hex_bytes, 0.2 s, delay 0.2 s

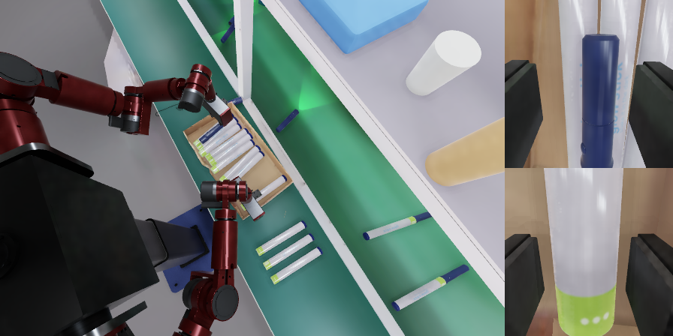R 0 912 141, 5 100 4, 58 0 -81, 38. L -120 849 464, 5 100 5, 69 0 -72, 39. Camera 940, 2 96 29, 100 -2 0

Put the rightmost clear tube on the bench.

7F77FE817800800800825800800800800800800841
